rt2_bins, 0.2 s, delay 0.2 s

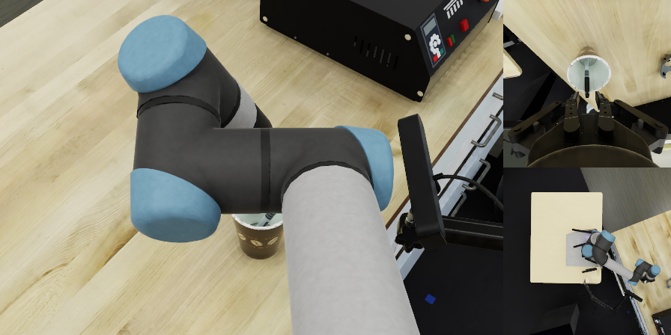R 524 -271 145, -7 -45 -89, 99 -15 0, 34. Camera 145 0 773, 52 -31 -79, -51 -86 1

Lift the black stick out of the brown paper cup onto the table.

0 128 128 127 129 129 128 255
